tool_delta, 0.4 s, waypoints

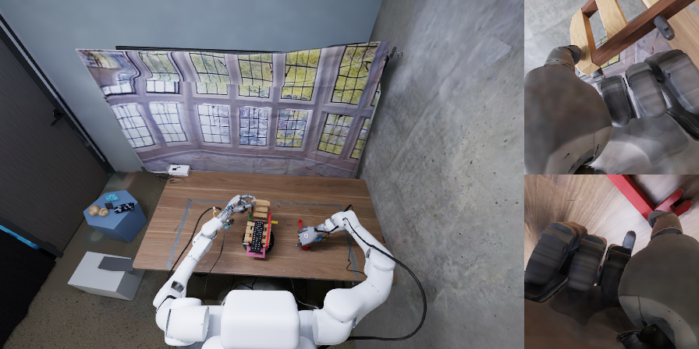R 260 1251 540, 1 97 26, 100 0 -2, 25, tips -52 -151 232, -49 -184 232, -23 -147 130, -4 -151 127, 16 -156 123. L -22 1020 677, 100 -1 -10, 10 30 95, 12, tips -64 155 220, -64 176 221, -30 149 127, -9 149 125, 11 154 120. Camera 1293, 1 76 65, 100 -1 0

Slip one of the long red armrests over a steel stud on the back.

R500500500500500500499t500500500i500500500r500500500 L504534491495499471488t500500500i500500500
